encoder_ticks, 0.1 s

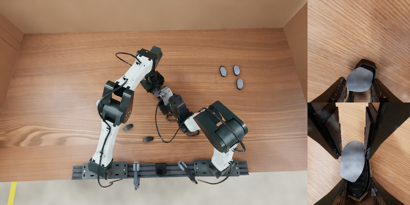R joints 35 112 31 49 1 -1, 349 -13 15, 70 48 -52, 56 -83 0, 30. L joints -27 140 116 -73 16 -59, 380 16 32, -21 -17 -96, 56 -83 2, 25. Camera 19 0 903, 32 3 -95, -2 -100 -4
2449,3325,2398,2602,2054,2033,30,1744,3642,3373,1216,2228,1377,25

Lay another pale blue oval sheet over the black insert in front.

2449,3326,2401,2591,2047,2029,25,1739,3652,3392,1213,2233,1368,20
